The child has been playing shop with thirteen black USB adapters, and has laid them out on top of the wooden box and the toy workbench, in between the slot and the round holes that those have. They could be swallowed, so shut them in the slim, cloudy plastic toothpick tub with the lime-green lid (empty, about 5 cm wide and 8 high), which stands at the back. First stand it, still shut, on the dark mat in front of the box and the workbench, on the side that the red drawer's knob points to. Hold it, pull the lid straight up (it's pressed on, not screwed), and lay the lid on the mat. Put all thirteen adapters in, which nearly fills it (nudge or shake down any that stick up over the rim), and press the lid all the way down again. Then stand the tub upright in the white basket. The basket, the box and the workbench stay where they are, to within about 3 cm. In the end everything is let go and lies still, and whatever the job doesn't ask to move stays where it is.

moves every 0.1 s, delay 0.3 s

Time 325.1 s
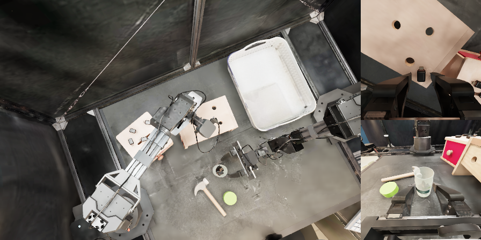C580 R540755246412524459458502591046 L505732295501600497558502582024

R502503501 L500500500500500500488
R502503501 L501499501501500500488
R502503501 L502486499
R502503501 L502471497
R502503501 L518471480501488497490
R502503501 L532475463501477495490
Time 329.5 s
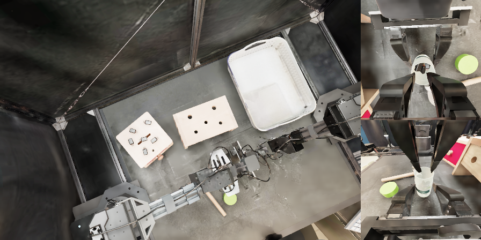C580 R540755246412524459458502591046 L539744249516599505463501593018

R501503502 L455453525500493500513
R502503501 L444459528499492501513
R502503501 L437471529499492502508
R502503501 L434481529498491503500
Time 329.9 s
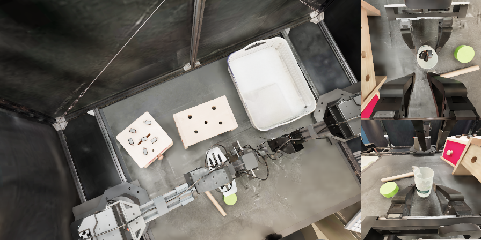C580 R540755246412524459458502591046 L530731252512599504460501592023

R502503501 L433490530498491503500
R502503501 L432496529498491503500
R502503501 L432499529498491503500
R502503501 L432500528498492503500
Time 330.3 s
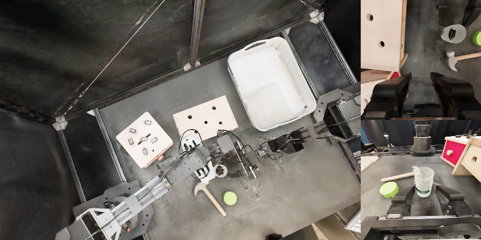C580 R540755246412524459458502591046 L511724261509600503453501588030

R502503501 L442504524498493503500
R502503501 L451508520499493503500
R501503502 L470518512499496502500
R501503502 L485526507
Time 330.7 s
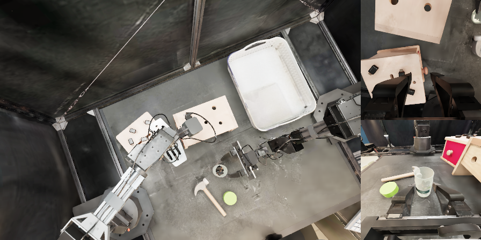C580 R540755246412524459458502591046 L488724272505600501445502583030

R502503501 L494527503
R502503501 L497525501
R502503501 L498518502
R502503501 L499514502500500499500
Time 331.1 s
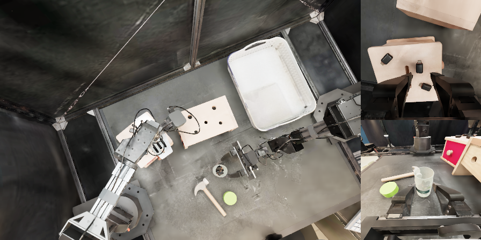C580 R540755246412524459458502591046 L478731276503600501441501581030

R502503501 L499508502
R502503501 L498504501
R502503501 L498503501
R502503501 L498502500
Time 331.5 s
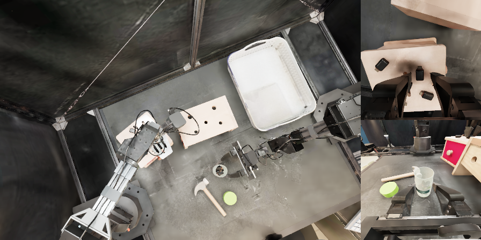C580 R540755246412524459458502591046 L479735276503600502442500581030

R502503501 L498502500
R502503501 L498502500
R502503501 L498502501
R502503501
R502503501
R502503501
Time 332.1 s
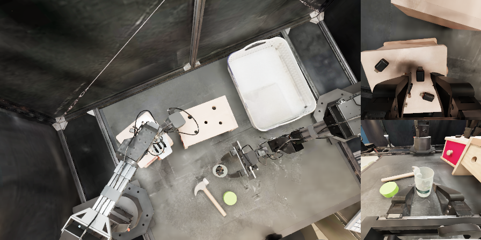C580 R540755246412524459458502591046 L478736276504600502442501581030

R501503502
R502503501
R502503501 L500500500500500500470
R502503501 L500500500500500500470
R502503501 L500500500500500500483
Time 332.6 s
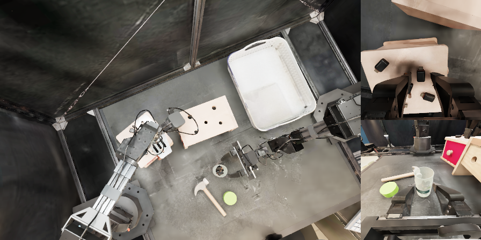C580 R540755246412524459458502591046 L478736276504600501441501581030

R502503501 L500500500500500500487
R502503501 L500500500500500500487
R502503501 L500500500500500500487
R502503501 L500485500
